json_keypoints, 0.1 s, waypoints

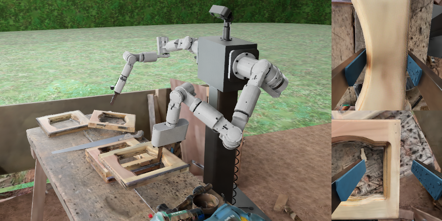R 485 -646 121, 45 -7 -89, -28 -96 -7, 72. L 447 308 161, 5 -27 -96, -98 -19 1, 55. Camera 944 1679 913, -32 -88 -34, -94 34 0
{"right": {"points": [430.9, -638.1, 227.7, 497.7, -602.1, 124.0, 471.4, -690.4, 117.5]}, "left": {"points": [441.5, 341.1, 276.6, 410.5, 301.3, 161.5, 483.8, 315.4, 161.1]}}

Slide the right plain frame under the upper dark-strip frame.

{"right": {"points": [429.7, -642.9, 213.7, 495.9, -607.3, 109.5, 469.9, -695.4, 103.5]}, "left": {"points": [440.2, 361.2, 278.4, 430.6, 324.6, 163.3, 464.0, 331.1, 163.5]}}
